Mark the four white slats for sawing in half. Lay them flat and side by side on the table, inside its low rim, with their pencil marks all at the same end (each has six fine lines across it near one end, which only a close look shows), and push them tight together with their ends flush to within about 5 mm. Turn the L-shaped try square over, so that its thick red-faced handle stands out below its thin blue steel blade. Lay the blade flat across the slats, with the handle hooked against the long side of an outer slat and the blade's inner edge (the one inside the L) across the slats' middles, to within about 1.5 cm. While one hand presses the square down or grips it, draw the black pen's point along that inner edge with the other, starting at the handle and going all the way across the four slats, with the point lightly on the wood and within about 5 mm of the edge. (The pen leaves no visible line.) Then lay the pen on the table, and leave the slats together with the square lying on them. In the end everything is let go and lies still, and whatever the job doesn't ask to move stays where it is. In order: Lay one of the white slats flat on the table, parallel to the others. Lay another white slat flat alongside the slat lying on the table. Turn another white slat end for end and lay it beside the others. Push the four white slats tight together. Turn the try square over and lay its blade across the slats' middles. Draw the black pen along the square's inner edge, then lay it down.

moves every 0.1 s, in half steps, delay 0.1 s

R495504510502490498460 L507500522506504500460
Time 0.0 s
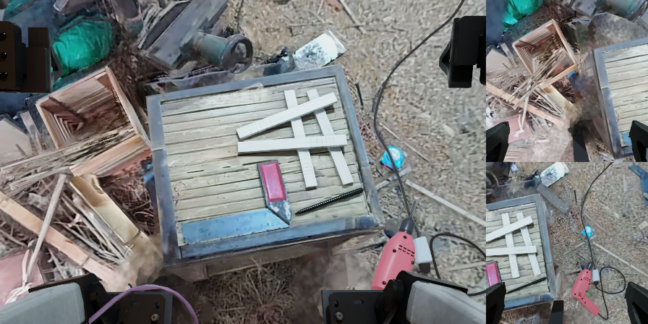C569 R568594316500587548600500498090 L430599317500590544600501498090

R491508517502478496460 L511498543514510501460
R480532535500458494471 L535516584520524499471
R469554548496442494492 L559534616524536496491
R456578555492428493495 L589554636526548494495
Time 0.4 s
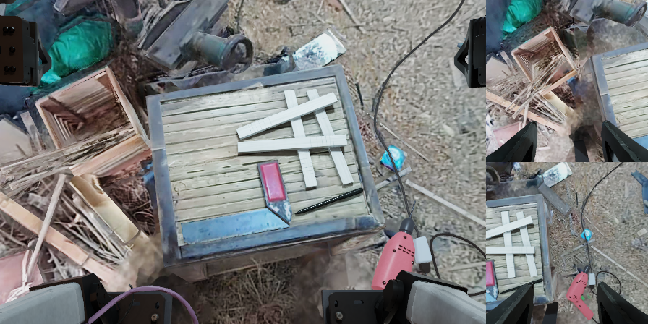C569 R567598319497588547599498511043 L434603324504588547600501491044

R448586559494418496500 L607562641529554492500
R441590552498414498500 L624562632533556492500
R439590548500412500500 L632560623535556490500
R433592540504410502500 L642562603535558488500
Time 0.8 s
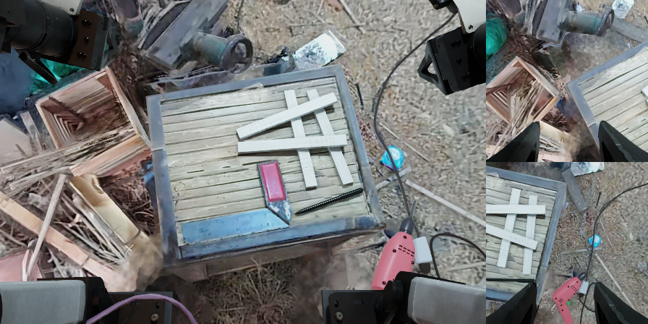C569 R561614327483592536588498547043 L452618341520585548593498464043

R432592534506410504500 L648564592535558486500
R428596523507410508500 L656568570535558486500
R427596515509410511500 L661568554535558484500
R426596505513410515500 L664568533535560482500
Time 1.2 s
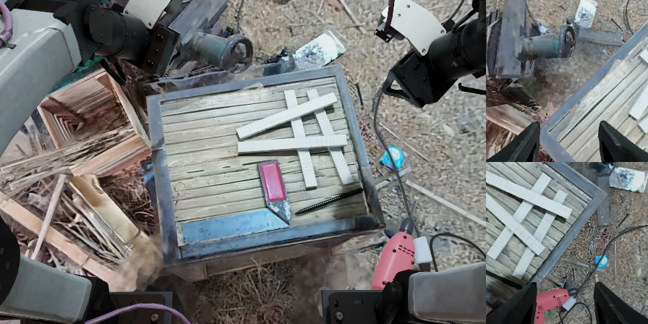C569 R554631331469592525562500579043 L475634349538580547579498439043

R424596497515410519500 L665564519535560480500
R423594487517412521500 L663564496535560480500
R421592481519414523500 L662564480533560480500
R426586467514424525500 L645566459527556482500
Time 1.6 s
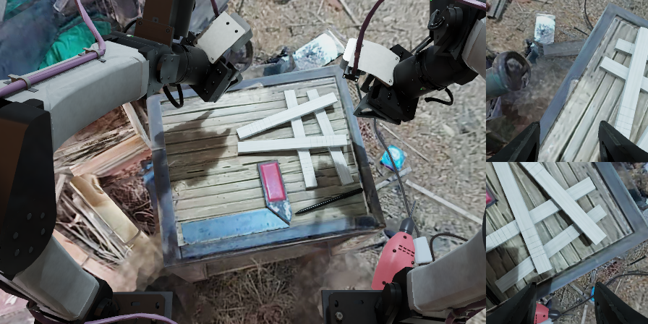C569 R545648330455588513525499597043 L499651346555574539558500419043

R432580460508432527500 L630568446521552481500
R448556463503452522500 L591548454515538485500
R460536467499468518500 L560528470511526489500
R471512476499482514500 L537502492511516491500
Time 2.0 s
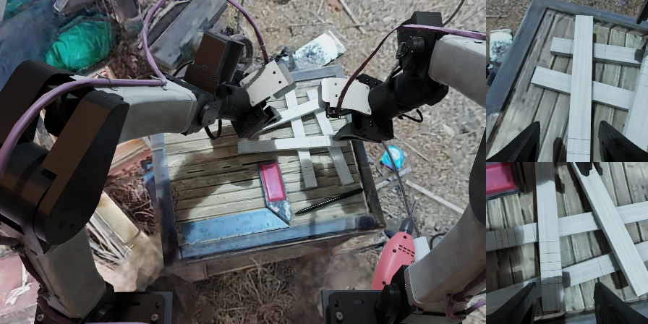C569 R539659326447585502500497600043 L514663336565571528540500408043

R477502480497490512500 L522490503511510491500
R479500481493492512500 L514492503507508492500
R479500479491494509500 L512496501504506494500
R479500479491496509500 L510498499504506494500
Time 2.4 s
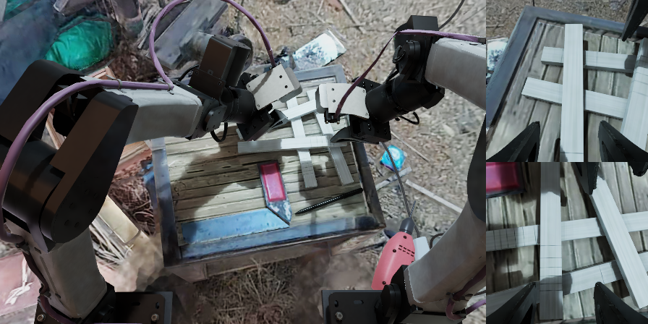C569 R538660326446584503497494600043 L515662337566569529539502408043

R481500479491496509500 L510498499504506494500
R483502479490496507500 L508500499502506496500
R489502481492498505500 L506502498
R495500486494500504500
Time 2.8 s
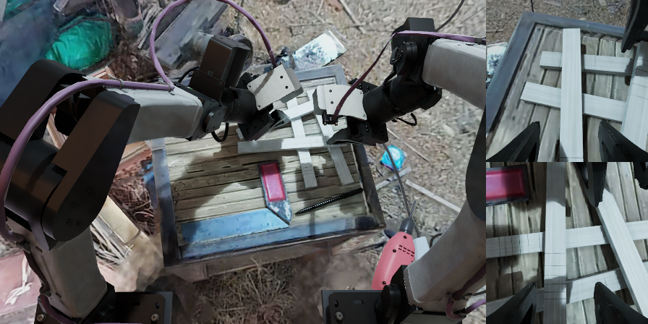C569 R536660324443582500495497600043 L516662337568567529537502407043

R498498494
L502496502
hold
hold
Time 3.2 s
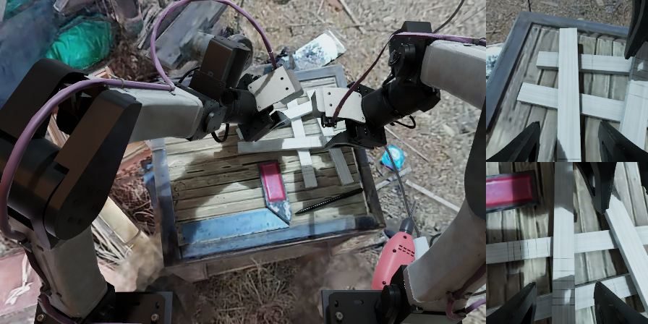C569 R536660323442582498495498600043 L517662337569567528536502407043

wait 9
R502502504 L502498504
R502504506504500498500 L504500506502498498500
R501516508 L506512506
R501528508 L506524506502500498500
R502542502 L502538504
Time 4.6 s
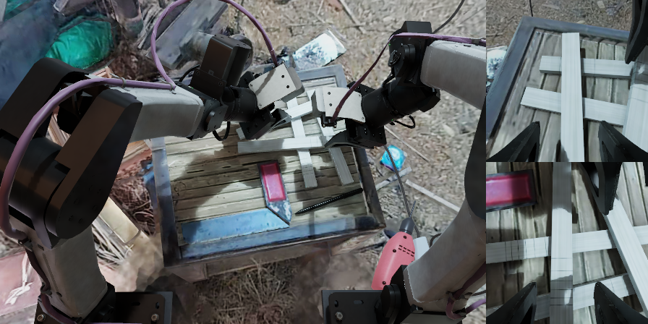C569 R536660324442582500495497600043 L517663338569566529536503407043

R502550496 L500542502500498500500
R502544494496500500500 L500534498
R502532498 L496526496498498500500
R502520502 L496518494
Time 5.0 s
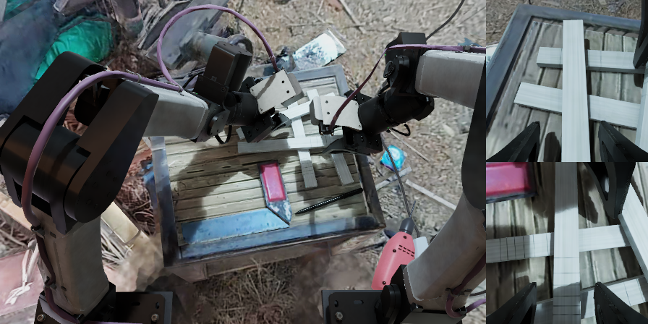C569 R536666322442582499495498600043 L518667339569566529536503407043

R500514502 L495516492
R500514498 L495516490
R500514498 L495516490
R502512496 L493516490
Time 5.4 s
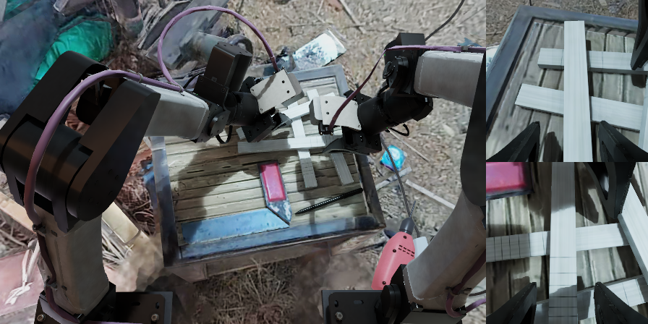C569 R536666323442582499495497600043 L518667339570565530536504407043

R502512496 L493516490
R500510496 L495516490
R500508498 L496512494
L498504498
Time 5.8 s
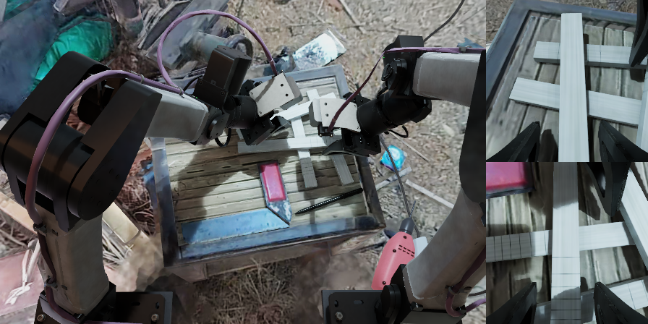C569 R536668322442582499495498600043 L517669338569566529536502407043

hold
hold
hold
R500500500500500500460 L500498500500500500460
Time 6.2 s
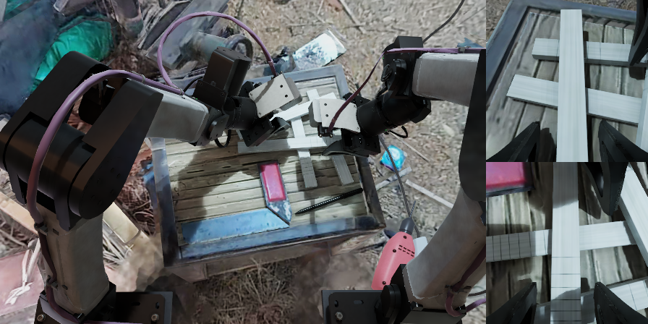C569 R536668323442582499495498600043 L517670338569566529537502407043

R500500500500500500460 L500500500500500500460
R500500500500500500479 L500500500502500502479
R500500500500500500480 L500500500500500502481
R500500500500500500480 L500498500500500500481
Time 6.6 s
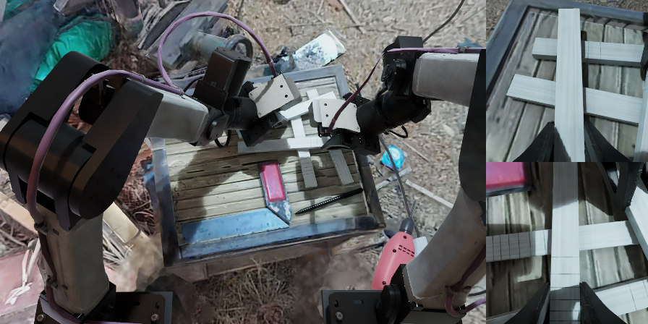C569 R536668323442582499495498600020 L517670338569567529537502407020

L500498500500500500481
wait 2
R498494496500498504490 L494502494496500504490
R495490490499496508490 L489506487491500509490
R513484479497496512490 L486488493491494513490
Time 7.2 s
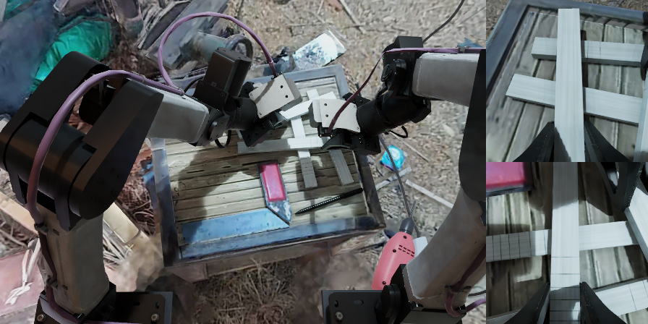C569 R536668323442582499494497600020 L517670338569567529537502407020

R530478468495496516490 L484468497489486517490
R576478473495504514490 L482440505493464514490
R606480479495512512490 L481412515500442506490
R622480502497534508490 L481416509506420498490
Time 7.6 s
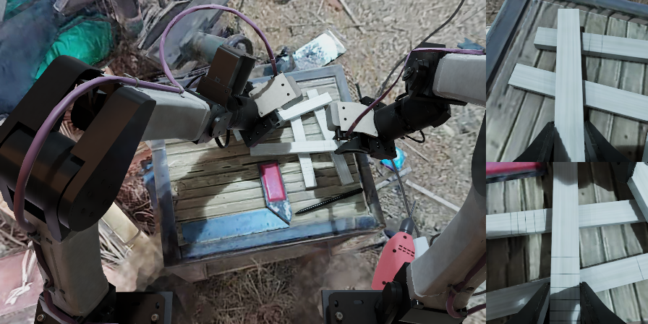C569 R547667319439579500498499600020 L515665337560573534547502412020

R625480524500552506490 L474440496504406494490
R608474529502572506490 L469478482500396496490
R594468530500588506490 L469492484502390496490
R584462527502602506490 L469488486506386496490
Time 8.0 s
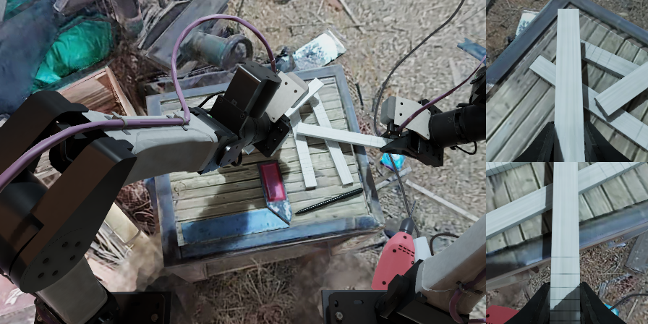C569 R567666321441579519531501595020 L515662330540574554578503438020

R582452529504608506490 L465484486508384495490
R588450534506614504490 L461484483508386497490
R594452534506616504490 L463484486510386499490
R584456527506606504490 L482494493510402499490
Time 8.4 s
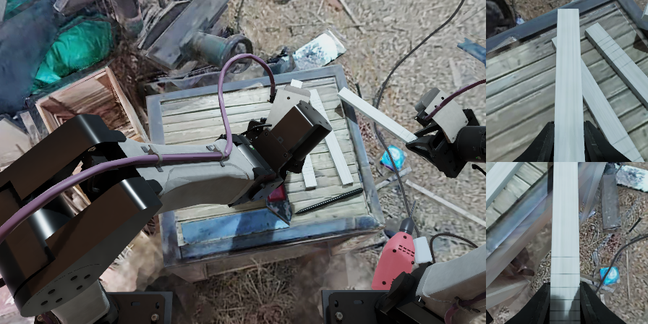C569 R578662321458578545575502566020 L517660325512572568598501481020

R581460521504596502490 L494504494510420499490
R561466518506568500490 L490520499508444503490
R545472517506546496490 L486532503508464505490
R531476514506528496490 L476530502505478508490
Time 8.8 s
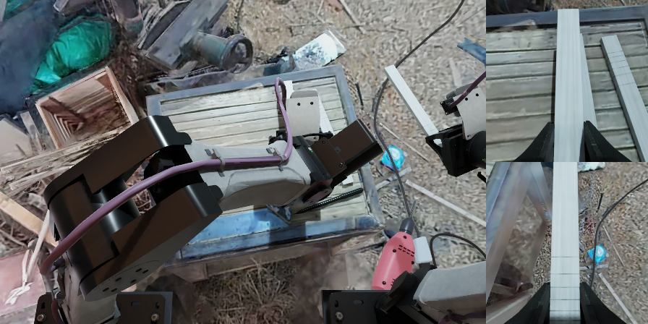C569 R585659322475578557593505535020 L521663324494571570599498510020

R523480514506518494490 L476522502503486510490
R519478513506512494490 L480504505505490508490
R517478513508508493490 L484498507505492508490
R515478513508506493490 L484496507505494510490
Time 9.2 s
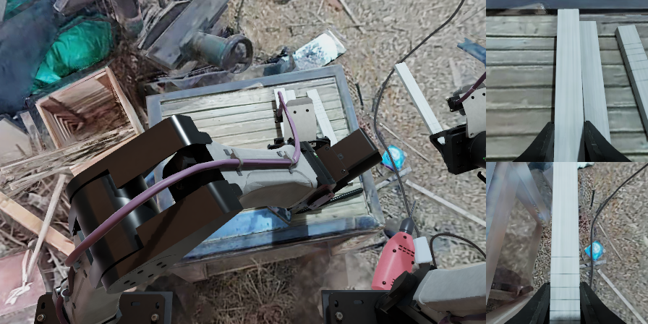C569 R586659322478579557595505530020 L519666323491571570599498514020

R513482511508504495490 L484498507503494510490
R508490507504502496490 L486498507503496510490
R504498502 L486496507503496510490
L490496505503496508490
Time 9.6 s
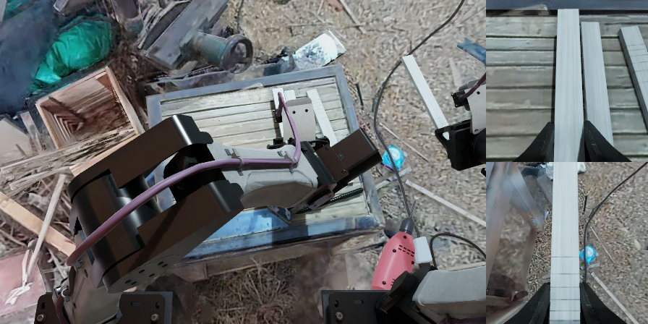C569 R587657323480577560596502528020 L518666324489570570599500515020

L492496503504498506490
L496498502
hold
hold
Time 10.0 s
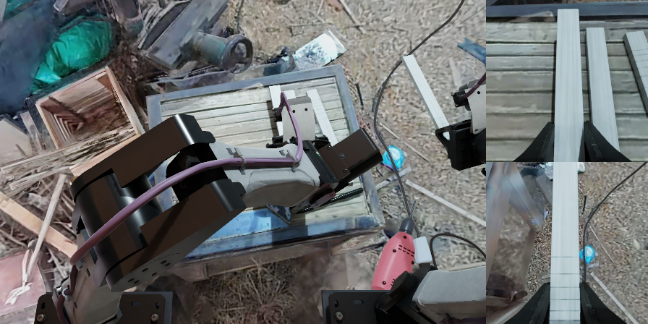C569 R587657323481577560596502528020 L517666324486569571599503516020

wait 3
L502502500500500498490
L504506502500500496490
L506516502
L506526500
L504532498
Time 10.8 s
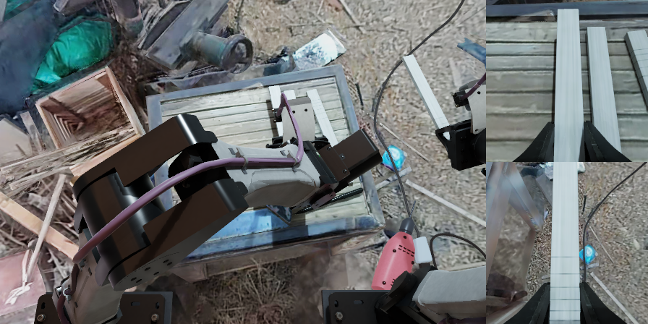C569 R587657323481577560596502528020 L518667324486569571599503516020

L500534496
L498526496500500498490
L496518496
L496510498
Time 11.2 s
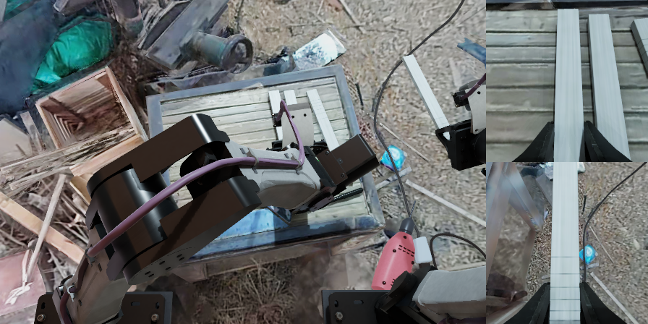C569 R587657323481577560596502528020 L517671324486569571599503516021

L496506498
L496506498
L496506496
L496506496
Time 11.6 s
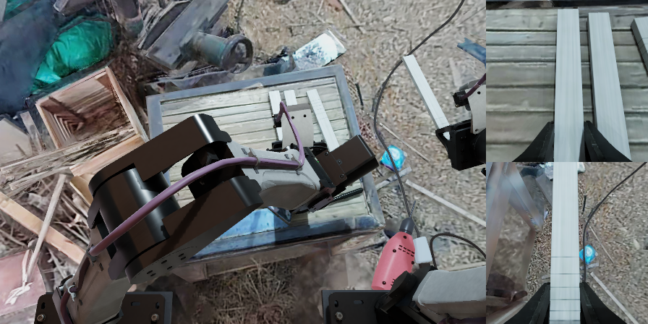C569 R587657323481577560596502528020 L518671324486568572599502516021

L496506496
L496506496
L498506494
L498506494
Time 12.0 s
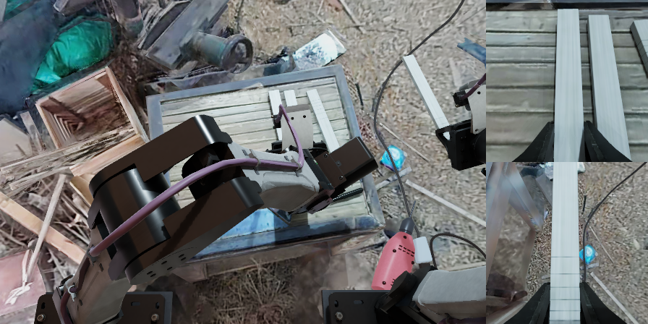C569 R587657323481577560596502528020 L518671325487567573599502517021

L498506494
L498506494
L498504494494502502514
L496504494494502502506
L493498492494502504505
L489494491494502506500
